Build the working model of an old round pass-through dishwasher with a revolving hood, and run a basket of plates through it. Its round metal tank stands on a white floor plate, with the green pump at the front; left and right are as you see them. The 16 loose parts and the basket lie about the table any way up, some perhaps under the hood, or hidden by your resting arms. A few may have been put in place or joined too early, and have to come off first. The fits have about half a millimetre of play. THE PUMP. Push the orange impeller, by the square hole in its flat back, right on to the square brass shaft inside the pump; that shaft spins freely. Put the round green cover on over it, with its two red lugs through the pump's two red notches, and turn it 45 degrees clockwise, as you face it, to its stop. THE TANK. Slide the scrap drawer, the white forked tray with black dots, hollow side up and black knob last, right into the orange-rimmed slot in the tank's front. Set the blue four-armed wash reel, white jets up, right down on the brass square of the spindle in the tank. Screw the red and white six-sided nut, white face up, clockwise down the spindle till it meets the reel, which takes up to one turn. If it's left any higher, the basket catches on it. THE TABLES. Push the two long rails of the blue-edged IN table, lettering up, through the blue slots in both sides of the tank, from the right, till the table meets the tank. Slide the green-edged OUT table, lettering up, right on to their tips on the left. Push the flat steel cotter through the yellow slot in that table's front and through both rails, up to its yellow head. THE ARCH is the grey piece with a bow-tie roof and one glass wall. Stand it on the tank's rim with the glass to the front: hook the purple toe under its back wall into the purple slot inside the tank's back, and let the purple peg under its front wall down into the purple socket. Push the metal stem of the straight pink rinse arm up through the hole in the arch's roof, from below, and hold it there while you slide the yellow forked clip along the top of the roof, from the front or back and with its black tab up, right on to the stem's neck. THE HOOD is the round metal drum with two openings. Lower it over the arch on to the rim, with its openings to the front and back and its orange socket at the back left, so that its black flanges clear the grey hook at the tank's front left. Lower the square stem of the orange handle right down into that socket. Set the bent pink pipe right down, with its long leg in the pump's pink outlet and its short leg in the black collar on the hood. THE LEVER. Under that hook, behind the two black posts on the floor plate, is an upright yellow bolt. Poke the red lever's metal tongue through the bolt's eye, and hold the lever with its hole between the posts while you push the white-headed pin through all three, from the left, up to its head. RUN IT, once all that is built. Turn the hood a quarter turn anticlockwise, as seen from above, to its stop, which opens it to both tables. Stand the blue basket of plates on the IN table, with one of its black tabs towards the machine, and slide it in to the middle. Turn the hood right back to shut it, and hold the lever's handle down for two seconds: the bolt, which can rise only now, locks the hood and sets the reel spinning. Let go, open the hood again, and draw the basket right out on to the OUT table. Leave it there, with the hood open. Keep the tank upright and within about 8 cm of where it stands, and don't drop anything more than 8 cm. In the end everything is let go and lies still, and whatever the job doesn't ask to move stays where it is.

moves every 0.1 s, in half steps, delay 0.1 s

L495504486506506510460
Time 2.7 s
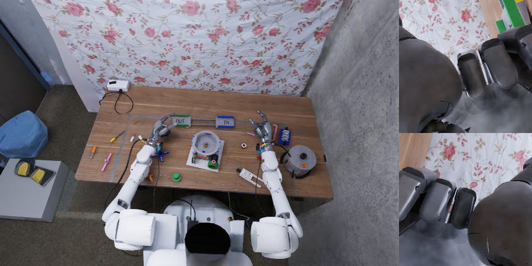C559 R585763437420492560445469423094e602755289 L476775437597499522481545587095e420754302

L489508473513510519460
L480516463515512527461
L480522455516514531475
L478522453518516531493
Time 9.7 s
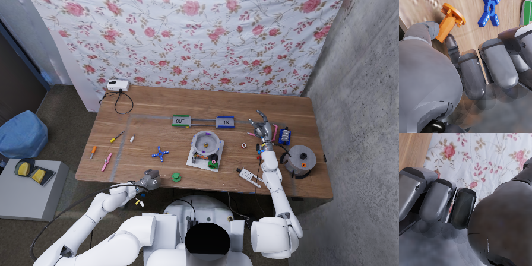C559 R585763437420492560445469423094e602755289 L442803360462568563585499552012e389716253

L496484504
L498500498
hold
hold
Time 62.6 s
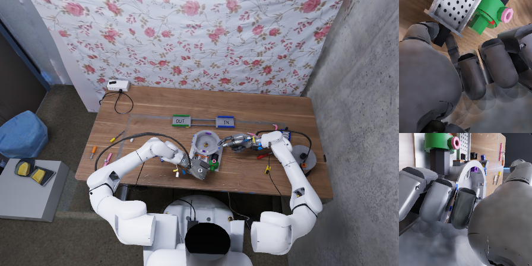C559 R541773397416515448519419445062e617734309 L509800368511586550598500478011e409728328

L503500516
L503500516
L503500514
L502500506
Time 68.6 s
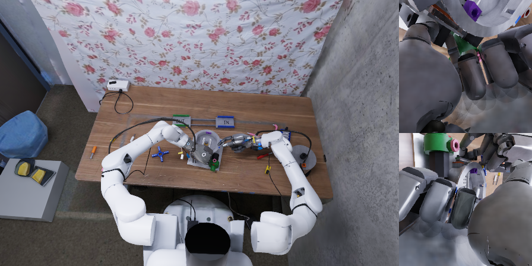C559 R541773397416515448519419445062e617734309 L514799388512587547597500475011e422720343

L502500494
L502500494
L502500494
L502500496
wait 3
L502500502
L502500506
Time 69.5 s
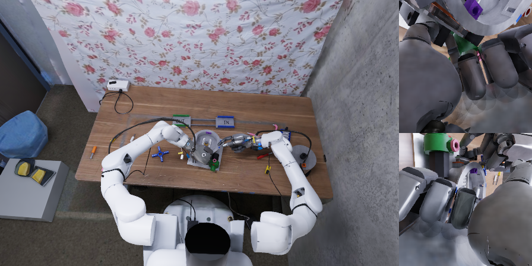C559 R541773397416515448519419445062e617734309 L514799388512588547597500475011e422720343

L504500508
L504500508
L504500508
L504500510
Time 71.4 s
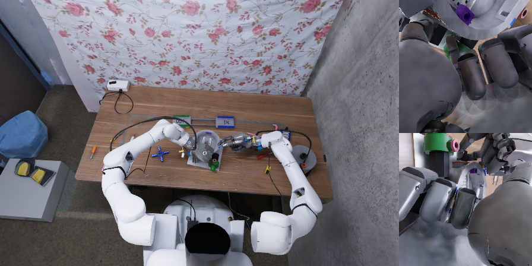C559 R541773397416515448519419445063e617734309 L515798389512588546597500475023e423718345

L473458477498486500522
L455466480496474498522
L437486487496466498510
L436494491496462498500
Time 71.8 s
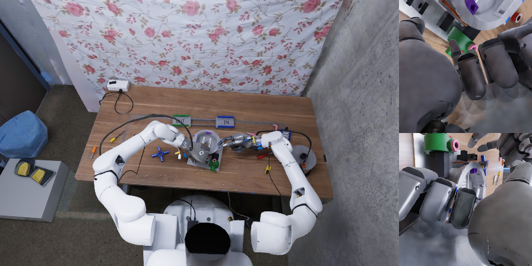C559 R541773397416515448519419445063e617734309 L508791386507589546599499488044e413717339

L433498489494462496500e429488435
L433496489494462496500e433480433
L429498489496462498500
L431498485496462496500
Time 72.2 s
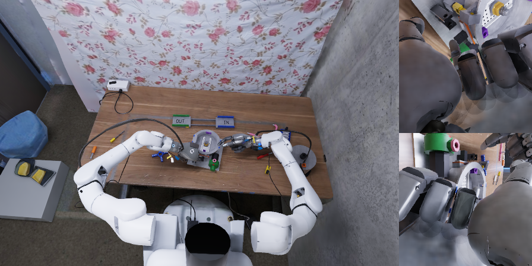C559 R541773397416515448519419445063e617734309 L495789385496590543599496516045e399715325

L433496483496462494500
L431496483498462496500
L431498481498462496500
L431498481498464494500
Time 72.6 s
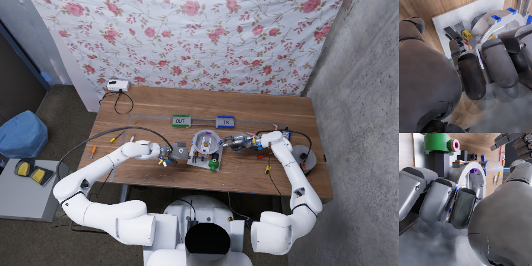C559 R541773397416515448519419445063e617734309 L482787383489591539590493543045e389708310

L431504487496464494500
L432508493494462494500
L436518507492464496500
L429526519490458496500e498510460
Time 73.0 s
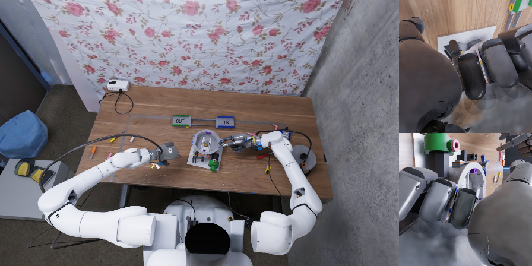C559 R541773397416515448519419445063e617734309 L470787382484593533576490564045e385701298

L447522517494472498500
L465524516492482500500
L469526523490482498500
L469522529492482498500e510560490
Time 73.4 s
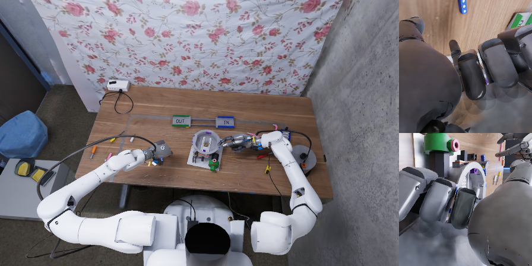C559 R541773397416515448519419445063e617734309 L459792386479595524562494578045e385705294

L475518523494484498500e511562487
L489508515498490496500
L490508510498492498500
L488510511496492500500
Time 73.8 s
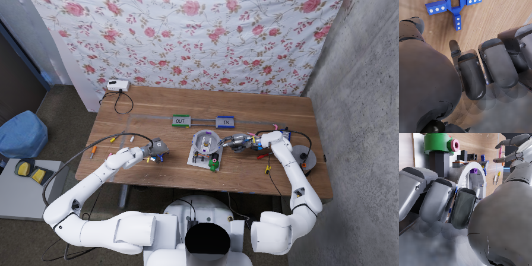C559 R541773397416515448519419445063e617734309 L455795390478596518554497584045e386714292

L487510513496492500500e512544491
L489506513498494498500e514548489
L492506510498494496500
L488508511498494500500
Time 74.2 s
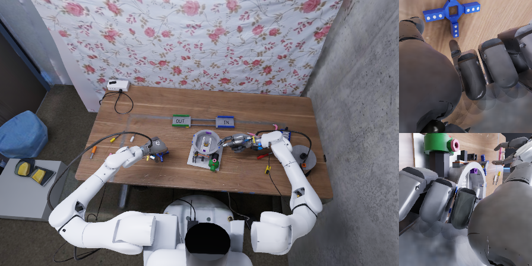C559 R541773397416515448519419445063e617734309 L453797392477596515550499586045e388720291

L490506508498494500500
L492504508
L496504504e508520498
Le508518496
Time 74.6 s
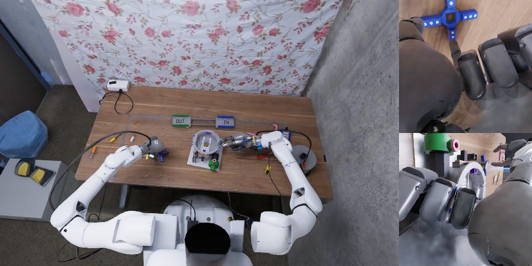C559 R541773397416515448519419445063e617734309 L451798393476596513548500588045e389721292

hold
hold
hold
hold
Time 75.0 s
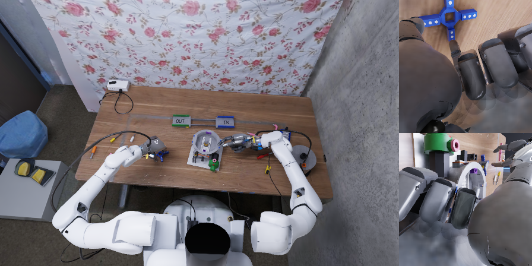C559 R541773397416515448519419445063e617734309 L451798394477596513548500588045e390724292

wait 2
L501518520498498500500
L500538538
L500544542
L500540538
L499534524
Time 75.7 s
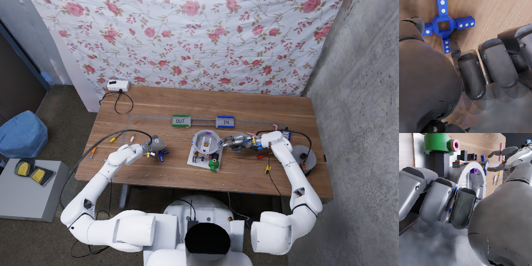C559 R541773397416515448519419445063e617734309 L450805399476596512547501588045e393729295

L499530512
L498516506
L500504502
L500504500500500500460
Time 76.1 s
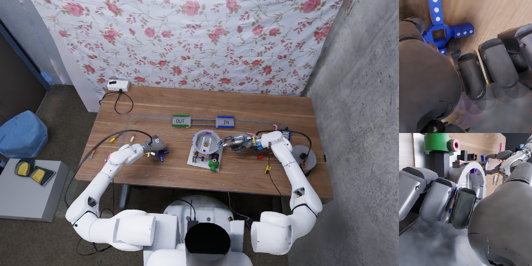C559 R541773397416515448519419445063e617734309 L450810402477596512547500588045e395732298

L500504500500500500460
L502502500500500500474
L502502500500500500474
L502502500500500500474
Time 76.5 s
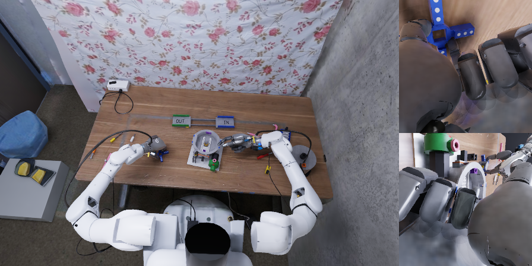C559 R541773397416515448519419445063e617734309 L450810402477596512547500588029e395732298

L500482500
L500462500
L500442502
L500434504
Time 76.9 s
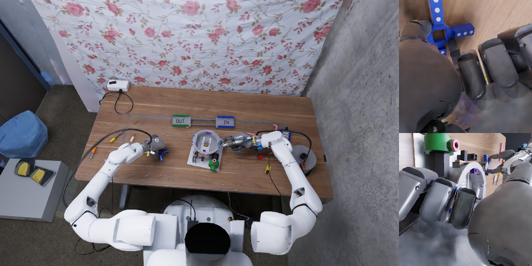C559 R541773397416515448519419445063e617734309 L450806401477597511547501588029e394730298

L500458504
L500484504
hold
hold
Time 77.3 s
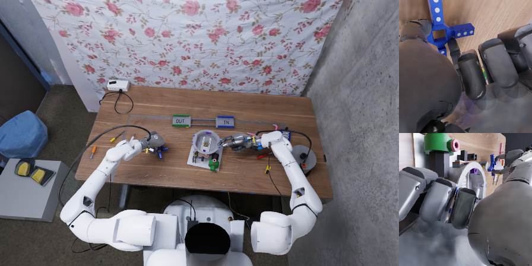C559 R541773397416515448519419445063e617734309 L450800402477596512547500588029e393727298

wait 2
R510498508500508506500 L526488503498506498490
R521496517503516514500 L554476507498512494490
R527502519503520516500 L569466515502514492490
R527506517501520516500 L567466517502514494490
R525502517501520516500 L567466515500514494490
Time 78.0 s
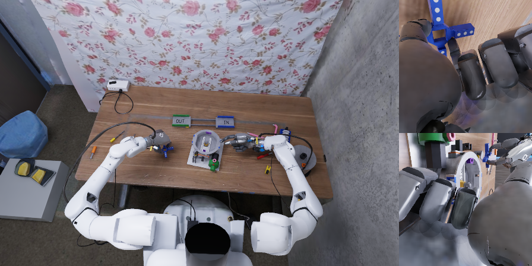C559 R545772400411510456520421442063e617735305 L458796402480597512552500585029e395729302

R523502517503520516500 L569466517500514492490
R523502517503518516500 L569466519500512494490
R523502517503518516500 L569468517500512494490
R523502517503516514500 L571468517502514494490
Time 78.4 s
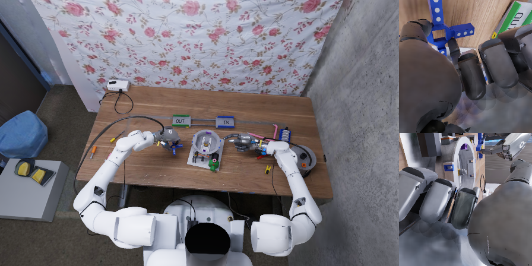C559 R550771404405499470521426437063e617740300 L473790405486598513561499579029e400732310

R519502513501514512500 L569470519502514496490
R517502511501514512500 L569472519502514496490
R510502506500508508500 L571472519502514498490
R504504500 L571476519502514500490
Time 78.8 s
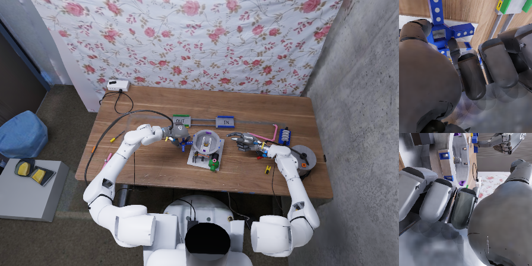C559 R553771407403492479521428434063e615742297 L487785407490598514568497573029e407734319

L573476519502514500490
L573482517504514502490
L575486514504516504490
L575488512504518506490
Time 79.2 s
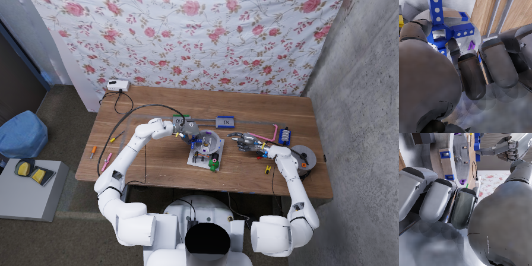C559 R554771407403491479521428434063e615743296 L501782410490598517575496566029e416734328

L571492513506516508490
L561496511506514508490
L550500506504512506490
L538500506502510504490
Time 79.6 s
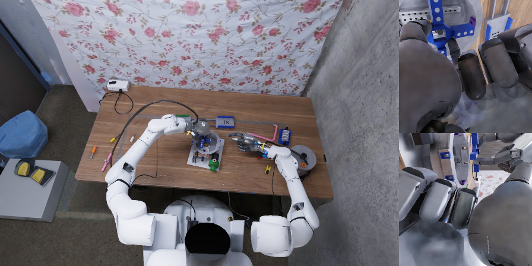C559 R554771407403491479521428434063e615743296 L514781412487597521582498557029e425733336

L528498507502508502490
L516506505
L508512504
L504516502
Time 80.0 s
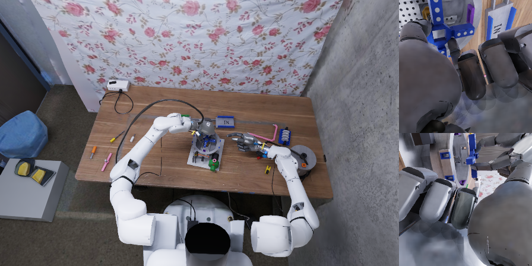C559 R554771407403491479521428434063e615743296 L518782413487597523584499554029e429732339

L502516500
L502516498
L504516498
L504514498
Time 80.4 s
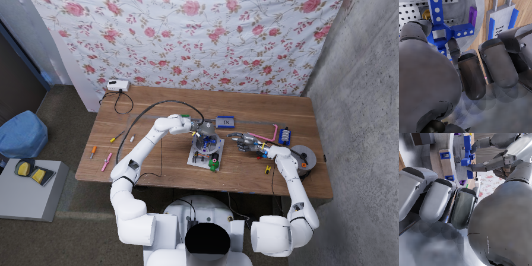C559 R554771407403491479521428434063e615743296 L519785413487596523584499554029e429732339

L502510498
L500504500
hold
hold
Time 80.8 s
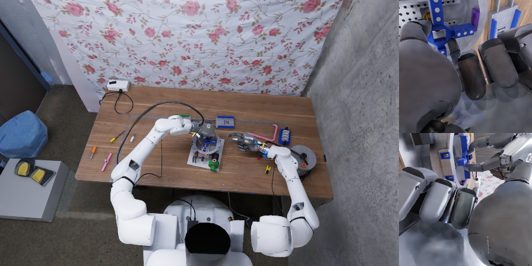C559 R554771407403491479521428434063e615743296 L519787413487597523584499554029e430733339

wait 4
L500508502500502502490
L500514502
L500516500
L500512500
L500512500
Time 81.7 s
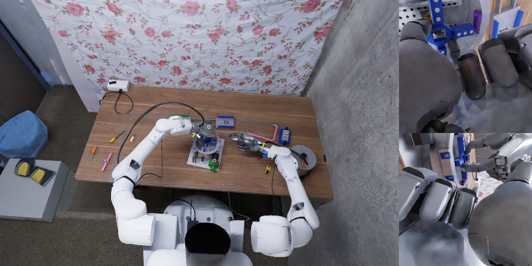C559 R554771407403491479521428434063e615743296 L519789413486596523585499553029e431733339

L500510498
L500510498
L500512498
L498514498
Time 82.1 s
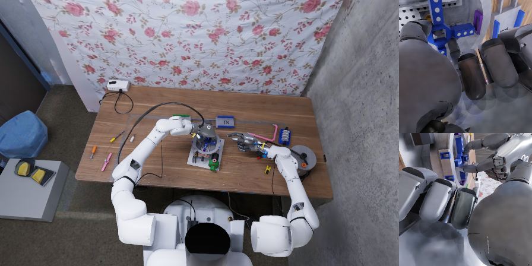C559 R554771407403491479521428434063e615743296 L519790413487596523585499553029e431733339

L498516498
L496518498
L496518496
L494518496
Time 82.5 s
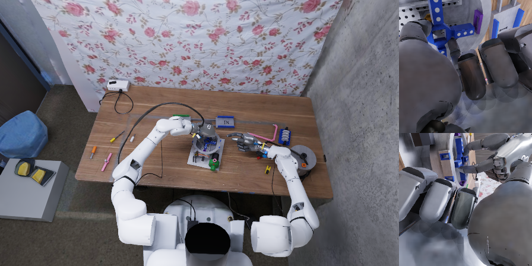C559 R554771407403491479521428434063e615743296 L520790414488596524585498553029e431733340

L494518496
L494518496
L494518496
L494518496
L494518496
L494518496
L494518496
L494518494
L494518494
L494518496
L494518496
L494506496
L496494496
L496494496
L500494498
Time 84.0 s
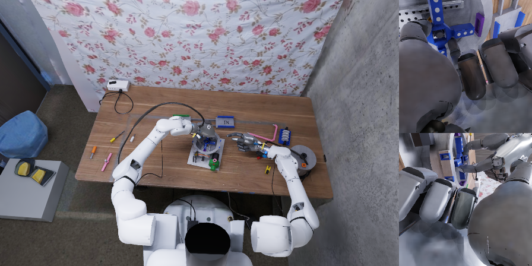C559 R554771407403491479521428434063e615743296 L519790413486596523585500553029e431733340

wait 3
L498502502
L500504504
L500506504
L502506500
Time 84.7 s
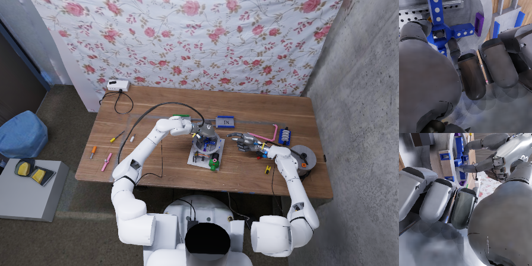C559 R554771407403491479521428434063e615743296 L519790414486596523585500553029e431733340

L502506500
L502506498
L500508498
L502508498
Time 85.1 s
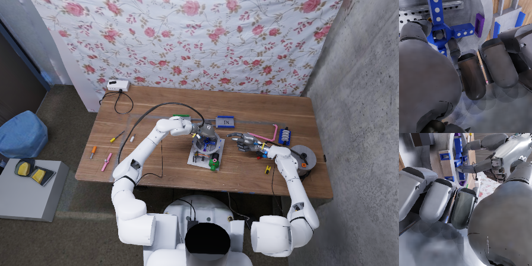C559 R554771407403491479521428434063e615743296 L519791414486596523585499553029e431733340

L500508498
L500504498
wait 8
L502506500
L502512500
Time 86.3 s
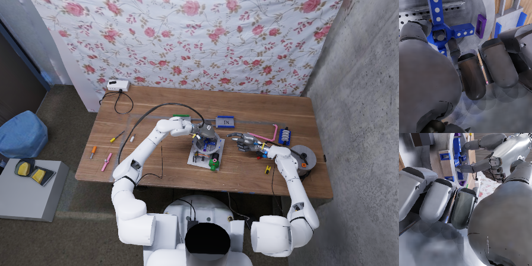C559 R554771407403491479521428434063e615743296 L519792414486596523585499553029e431733339

L502514498
L502510498
L502508500
L502508500
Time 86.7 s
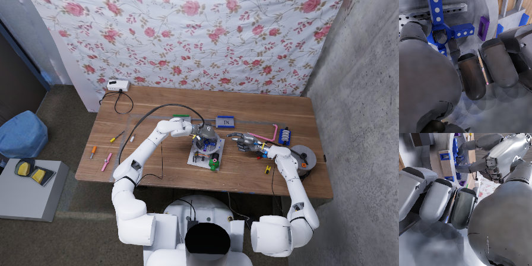C559 R554771407403491479521428434063e615743296 L519794414486596523585500553029e432733339

L502508498
L502508498
L502508498
L502508498
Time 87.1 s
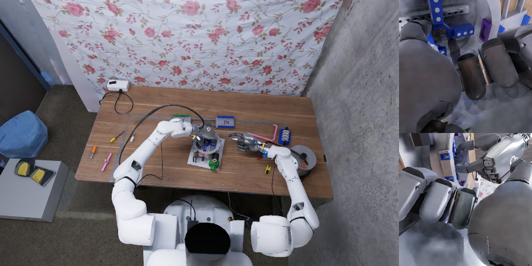C559 R554771407403491479521428434063e615743296 L519795414486596523585500553029e432734339

L502506498
L502506498
L502506498
L502506498
L502506498
L502506498
L502506498
L502506498
L502506498
L502506498
L502506498
L502506498
L502506498
L502506498500500500522
L502506498500500500522
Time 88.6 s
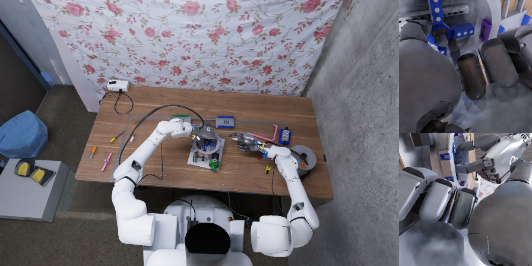C559 R554771407403491479521428434063e615743296 L519795414487596523585499553029e432734339

L500506498500500500516
hold
hold
hold
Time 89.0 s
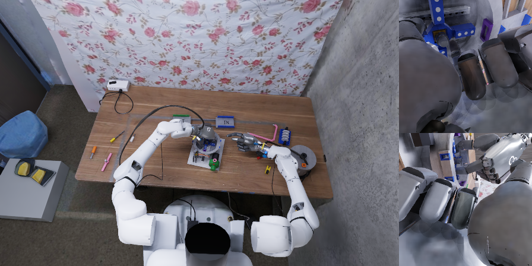C559 R554771407403491479521428434063e615743296 L519796414487596523585499553045e432734339

hold
R504506500506496490478 L502480494
R510512502513492479478 L506458490
R516510505517488473493 L510434494
R516510505517488473500 L508424498
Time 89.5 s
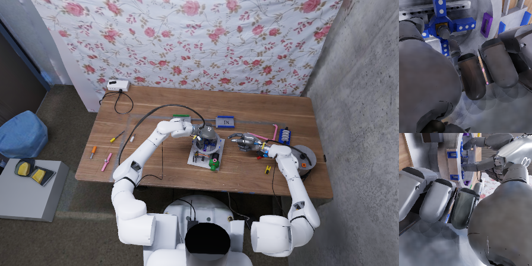C559 R555773407403501475517430430042e616741297 L520791411486597522585500553045e431734339

R512506503511492481500 L504438502
R512508501511492479500 L502436506
R514514503517488471500 L500432506
R516510505519486469500 L502448510
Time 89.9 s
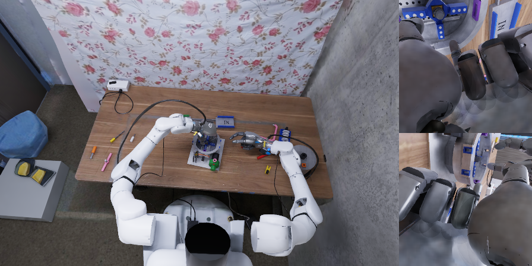C559 R557776407407520469511435425042e618738300 L520780410486597522585500553045e430732339

R516510503519486469500 L502476508
R516512503519486469500 L500494502
R514510503519486471500 L500494502
R514510503519486471500 L500496502
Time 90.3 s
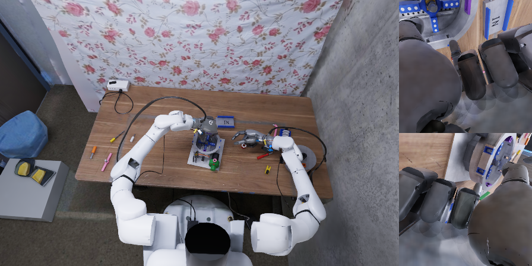C559 R561780407418544465505444418042e620734302 L521776411486596523585499553045e429731340

R514512503521486469500 L500496502
R514512503521486469500 L500496502
R514512503519486469500 L500496502
R514512503519486469500 L500496502
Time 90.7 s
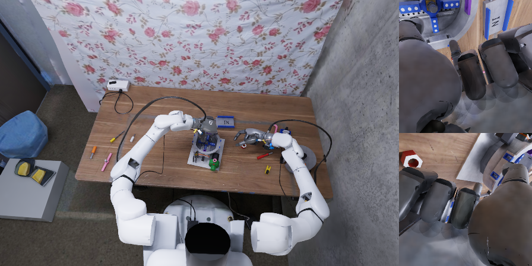C559 R564783407434566465502455411042e622731303 L520776411486596523585499553045e429731340

R512510503519486469500 L502496502
R512510501519486469500 L502496502
R512510501519484471500
R512512501519484471500
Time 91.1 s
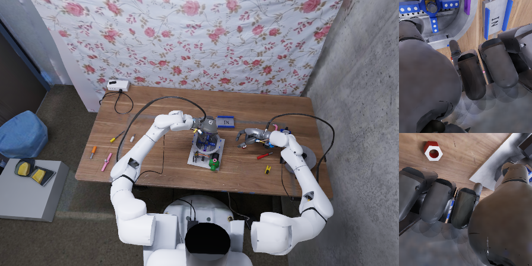C559 R567786408454583469502467406042e624728303 L520775411486596523585499553045e429731340

R514512501519486469500
R512512501519486469500
R512512501519486469500
R512512499519486469500
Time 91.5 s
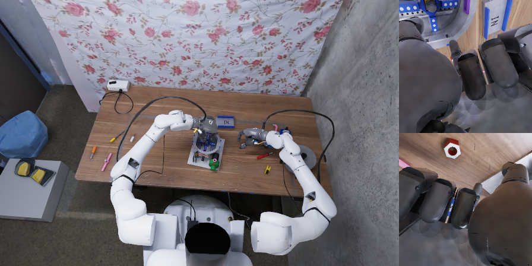C559 R570790408477595478506479402042e625726302 L521775411487596523585499553045e429731340

R512512499519486471500
R510516498517486471500
R512518497517486471500
R504510498509492484500
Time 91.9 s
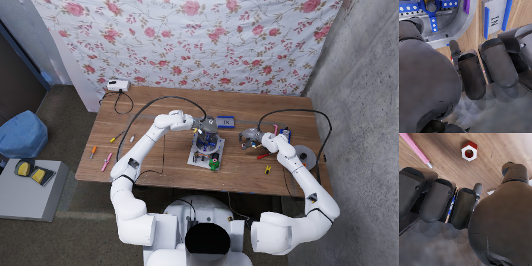C559 R573793409501600490512490401042e627724301 L521775411487596523585499553045e429731341

R506510496507494486500
R512512499511492481500
R508512498511490479500
R504508496505494488500
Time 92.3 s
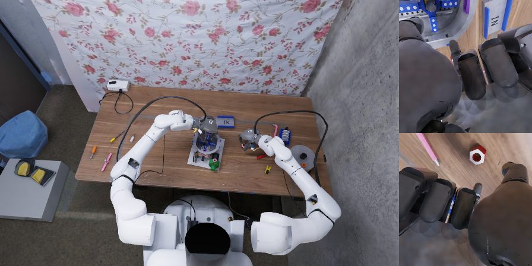C559 R575795409514599499517496402042e628724300 L521775411487596523585499553045e429731341

R502508496506496490500
R512510499511494483500
R506510498507494486500
R502506496502496494500
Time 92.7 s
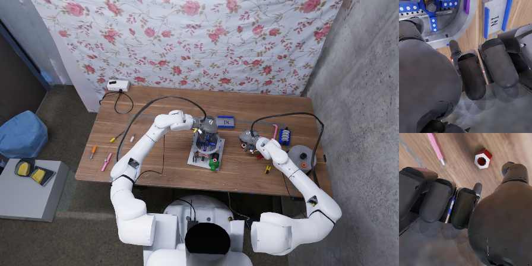C559 R576796409524597505521500402042e628724299 L521775411487596523585499553045e429731341

hold
hold
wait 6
R507520518
R512540535502496500500
